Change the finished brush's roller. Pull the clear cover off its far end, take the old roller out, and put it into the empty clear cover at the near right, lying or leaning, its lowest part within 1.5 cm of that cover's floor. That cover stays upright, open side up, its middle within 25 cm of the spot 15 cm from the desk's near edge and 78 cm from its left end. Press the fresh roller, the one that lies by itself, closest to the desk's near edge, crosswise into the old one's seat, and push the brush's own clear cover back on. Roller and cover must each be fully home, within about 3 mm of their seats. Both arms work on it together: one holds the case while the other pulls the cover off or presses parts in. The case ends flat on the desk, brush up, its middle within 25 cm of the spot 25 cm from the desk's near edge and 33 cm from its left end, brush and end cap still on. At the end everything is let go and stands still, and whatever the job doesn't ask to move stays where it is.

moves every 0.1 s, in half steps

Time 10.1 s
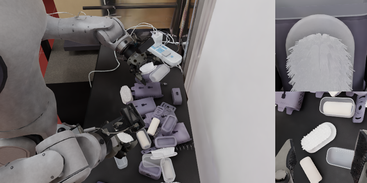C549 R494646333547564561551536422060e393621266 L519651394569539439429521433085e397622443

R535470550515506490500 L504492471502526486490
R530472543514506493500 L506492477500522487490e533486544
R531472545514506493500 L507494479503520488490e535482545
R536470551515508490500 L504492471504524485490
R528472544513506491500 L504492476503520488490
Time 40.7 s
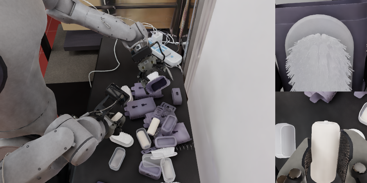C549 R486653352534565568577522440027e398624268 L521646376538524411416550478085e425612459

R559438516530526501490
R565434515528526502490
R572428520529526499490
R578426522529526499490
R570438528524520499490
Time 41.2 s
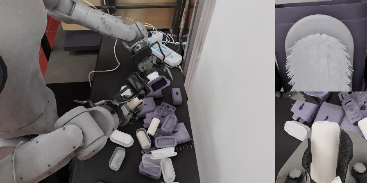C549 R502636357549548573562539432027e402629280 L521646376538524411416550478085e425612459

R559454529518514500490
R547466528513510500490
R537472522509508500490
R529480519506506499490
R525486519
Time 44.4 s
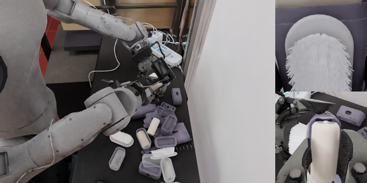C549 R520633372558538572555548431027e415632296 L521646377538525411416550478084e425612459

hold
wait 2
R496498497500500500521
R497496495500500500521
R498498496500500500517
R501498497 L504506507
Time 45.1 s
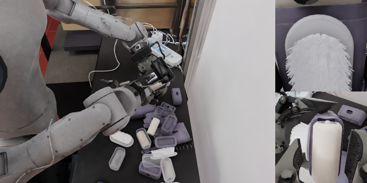C549 R519632372557538573555548432046e414632295 L521645375537523410416550478084e425612459

R497482479 L504506507
R490466461 L503504505
R473482449496502502500 L502502504
R455508449491502504500
R456518459492500506500
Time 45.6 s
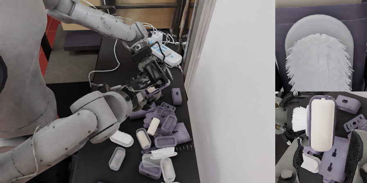C549 R512630363556541572554548430046e409631290 L521646376538524411416550478084e425612459

R453526472489498505500
R447538479487496504500
R440544482485494505500
R463528489490496503500
R465530501487494502500
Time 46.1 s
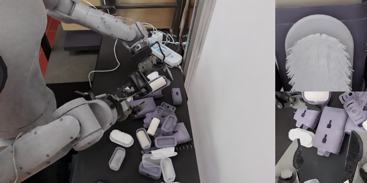C549 R501638359552551569555542428046e400629284 L521646376538524411416550478084e425612459

R456542510482490500500
R443548516480486501500
R465530510489492501500
R466530512489492501500
R458542514482490500500
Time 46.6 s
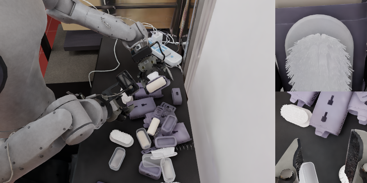C549 R491647362546560565561532427046e397627281 L521646376538524411416550478084e425612459

R447552519479486502500
R446552517477484502513
R446552517474484502513
R459538516480488501507
R460538518479486502500
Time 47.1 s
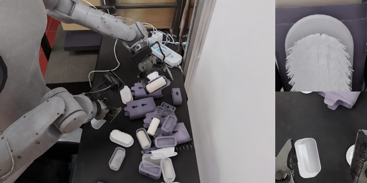C549 R478660366538573557569518430059e396627279 L521646376538524411416550478084e425612459

R459542516474484502500
R469528515483486502500
R476522514487488500500
R478524509483490497500
R475522512484490499500
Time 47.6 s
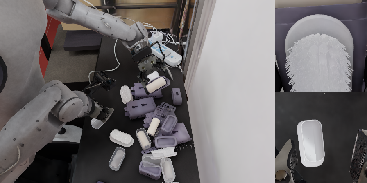C549 R470668369531583547577507436059e399628281 L521646376538524411416550478084e425612459

R481516511487492502500
R487512509491492500500
R490510507493494499500
R491510504493496499500
R492508506493496499500
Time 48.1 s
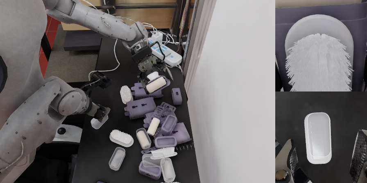C549 R466671370528587541580502440059e401629283 L521646376538524411416550478084e425612459

R491508504494496501500
R492508506494496501500
R497506504e508502503 Le500500500
R499502503
hold
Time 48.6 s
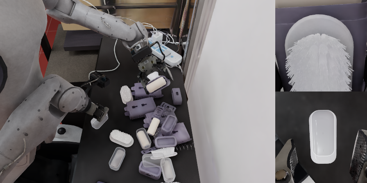C549 R465673371527588539581501442059e401629284 L521646376538524411416550478084e425612459

hold
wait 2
R501516502505500493500
R499532503514500489500
R491552495512498492500
R493562490506500495500
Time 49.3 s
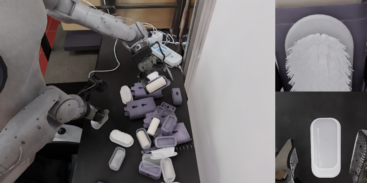C549 R465679373533582547582500442059e399628279 L521646376538524411416550478084e425612459

R496552493
R496542493
R501520497500500500460
R503508496500500500460
R504500498500500500460
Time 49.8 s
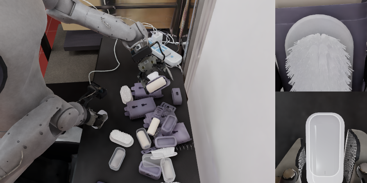C549 R464686372533582547582500442041e399627278 L521646376538524411416550478084e425612459

R503500496500500500460
R503500496500502500460
R503500496500502500460
R502472499
R502444499
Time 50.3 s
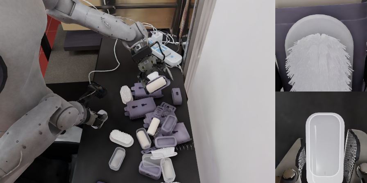C549 R464683371533582546581500442041e398627277 L521646376538524411416550478084e425612459

R515420499508504498490
R525412497514508497490
R539426488523514498490
R545444483530520498490
R551454473530522498490
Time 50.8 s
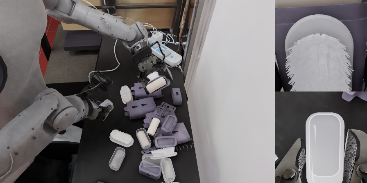C549 R473665370540571558574512434041e396625274 L521646376538524411416550478084e425612459

R552452475530522498490
R558446474530522498490
R560440473532520498490
R571432468532520498490
R576428465530522498490
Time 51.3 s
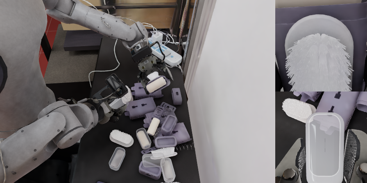C549 R488649363551553568562532428041e394624273 L521646376538524411416550478084e425612459

R584420468530522497490
R584418472530520497490
R591420491527518496490
R594424510527518496490
R569448518519512497490
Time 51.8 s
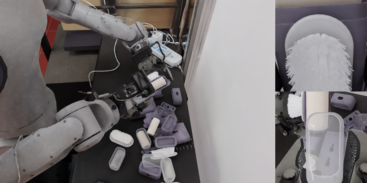C549 R509631361563535569551548429041e401629282 L521646376538524411416550478084e425612459

R539472516511506499490
R521484516
R514488515
R512488512504502500490
R512492510e505504520
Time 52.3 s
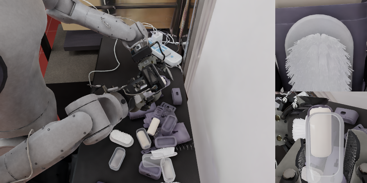C549 R515628363565532569549551429041e406631287 L521646376538524411416550478084e425612459

R510492511
R512492510502502499490
R512492510
R506494508
R502496504
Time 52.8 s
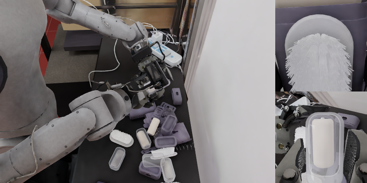C549 R517626365566531568549551429041e408631289 L521646376538524411416550478084e425612459

hold
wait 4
R501508511501498497490
R502518517
R503524519
R505522520
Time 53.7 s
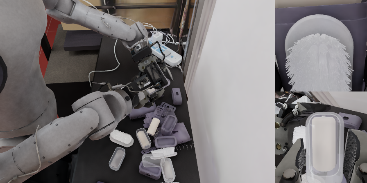C549 R518630368566531569550551430041e408631290 L521646376538524411416550478084e425612459

R504516518
R505512515
R503508512
R502506508
R501506506
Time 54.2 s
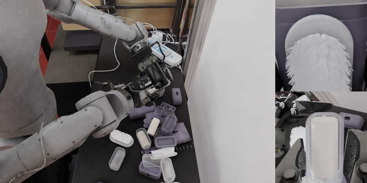C549 R518632371566530569550551430041e409632292 L521646376538524411416550478084e425612459

R501508506
R502508508
R502508508
R501508506 L498496496
R498510505 L497496495
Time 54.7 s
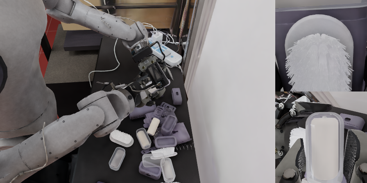C549 R519633372566530569550551430041e409632292 L522647377538525411416550478084e425612459

R498510505 L497496495
R499508507 L496494493
R497504504 L496494493
R497500499 L496492491
L496492491
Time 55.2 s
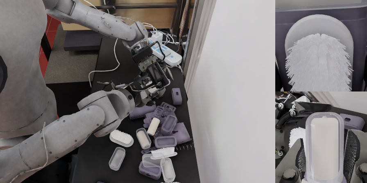C549 R519633372566530569550551430041e409632293 L522647377538526411416550478084e425612459

L496494491
L496494493
L496494493
L496494493
L496494493
L496494493
L496494493
L496494493
L496494493
L496494493
L496494493
L496494493
R497500499 L496494493
R496498497 L496496493
R495502498 L496496493
R496504500 L497498495
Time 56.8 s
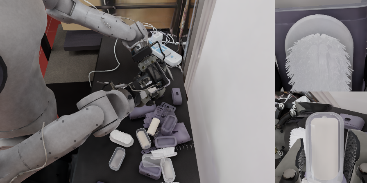C549 R519633371566530569550551430041e409632292 L522646377538525411416550478084e425612459

R498506501
R501508502
R500506504
R501506506
R498508505 L498498496
R497510504 L498498496
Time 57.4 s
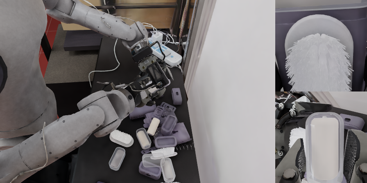C549 R519633372566530569550551430041e409632293 L522646377538525411416550478084e425612459

R498510505 L497498495
R499510507 L497496495
R497506504 L497496495
R496498497
R496498497
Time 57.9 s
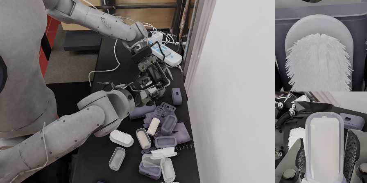C549 R519633372566530569550551430041e409632293 L521646376538525411416550478084e425612459

hold
hold
hold
R499500498500500500520
R499498498500500500520
R499498498500500500516
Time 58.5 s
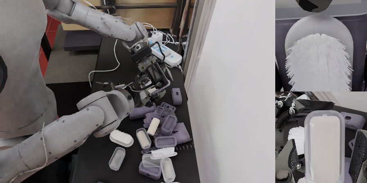C549 R519634372566530569550551430058e409632292 L521645375537523410416550478084e425612459

L502506508
R497484486 L502506508
R493470472 L501506506
R492456457 L501506511500494504490
R489450450 L499506516500488509490
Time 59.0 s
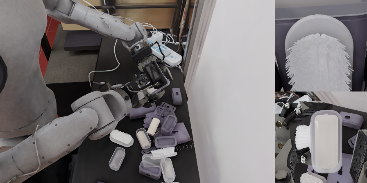C549 R516627366565531569550551430059e408631290 L521646377540525412416548476084e424612459

R495466467 L498502510500492504490
R497470470 L494502516497486508490
R491466464 L495506531496474515490e457500512
R498472472 L492510537498470519490e448498512
R501490488 L489510537499470521490
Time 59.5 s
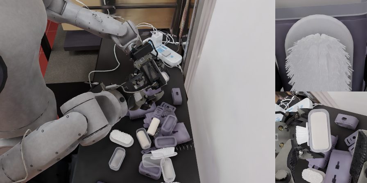C549 R515620360566530569550551430059e406631286 L521648384553530421417537459084e415613460

L491506536496468520490
L492506537496468520490
R503498496 L492508537496468520490
R503498496 L491506536496468520490
L488508535497468521490
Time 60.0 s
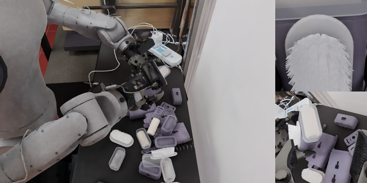C549 R515620360566530569550551430059e406631286 L519651394568540438428521434084e403614459

L491506536496468520490
L491506536498468519490
L491506536498468519490
L492504533496468520490
L493506535496468520490
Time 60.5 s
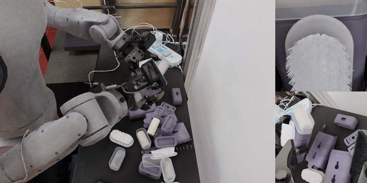C549 R515620359566530569550551430059e406631286 L517654404575553460449508415084e396615455

L493506535495468518490
L493506535495468518490
L493508535496468520490
L493508535498468519490
L493508535498470519490e501518466
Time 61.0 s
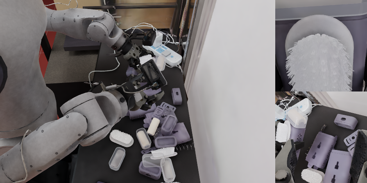C549 R515620359566530569550551430059e406631286 L514657414572567481476498403084e394618450

L495508536496470520490e506520466
L497510539495466518490
L496512538497468517490
L495516536498468519490
L497518539498468519490
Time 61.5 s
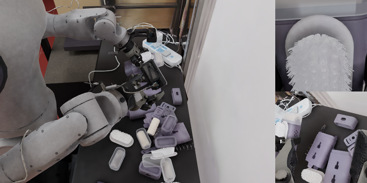C549 R515620359566530569550551430059e406631286 L512662424561579499506494400084e397622443

L496522538498468519490
L495526540498468519490
L495528540498468519490
L494530543498468519490
L495534540498468519490
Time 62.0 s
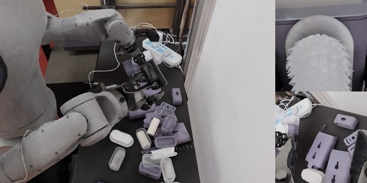C549 R515620359566530569550551430059e406631286 L510670434544589514536496407084e405624439

L495538540498466519490
L497552530497472517490
L498562523498476514490e530504488
L497540512499486507490
L501530502499496503490
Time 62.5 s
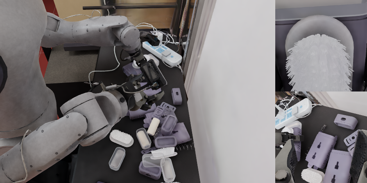C549 R515620359566530569550551430059e406631286 L509682440530593520555500416084e411625436

L501538497499496503490
L499540498
L501530497
L502514499500500500515
L500504500500500500515
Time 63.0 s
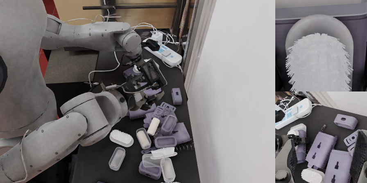C549 R515620359566530569550551430059e406631286 L509688440528594520556501417090e412626434

L497502499500500500512
hold
hold
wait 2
L500474500501500497500
L500448500504500494500
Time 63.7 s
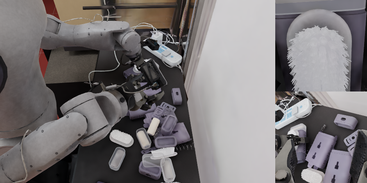C549 R515620359566530569550551430059e406631286 L509685440530593520556500417097e411626434

L504432503507500488500
L503438501509498487500e478504486
L500450500508498489500e481506478
L498464496505498491500
L498470501505498491500
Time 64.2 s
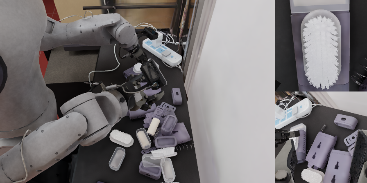C549 R515620359566530569550551430059e406631286 L509671440538588527557500418097e407626432

L498474501504498494500
L500478500504498494500e491506473
L500482500504498494500e490506465
L497486499
L499486503503498496500
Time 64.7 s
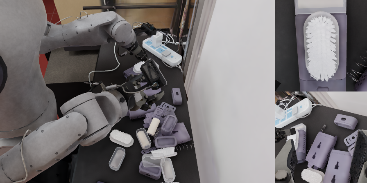C549 R515620359566530569550551430059e406631286 L509666441542585530558500419097e405627428

L501486502505500496500
L500486500502500495500e491504473
L499490498e495504467
hold
hold
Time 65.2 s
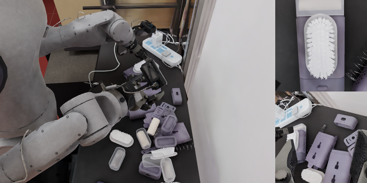C549 R515620359566530569550551430059e406631286 L509664440545584531558499419097e404627424

hold
hold
hold
hold
hold
